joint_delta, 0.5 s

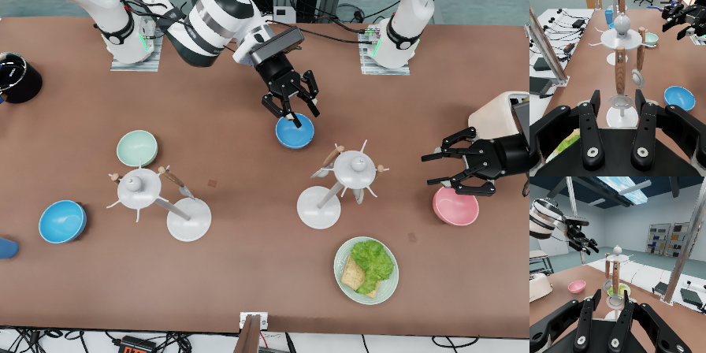R joints 42 21 14 -102 -131 152 135, 496 125 362, 79 56 -25, 57 -82 -1, 50. L joints -20 17 31 -101 -69 94 118, 632 371 392, 6 -87 -48, -100 -5 -2, 50. Camera 836 31 931, -32 0 -95, -2 100 0

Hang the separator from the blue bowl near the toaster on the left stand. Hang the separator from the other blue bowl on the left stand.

R499501501502499501499501 L505498493500504500496501
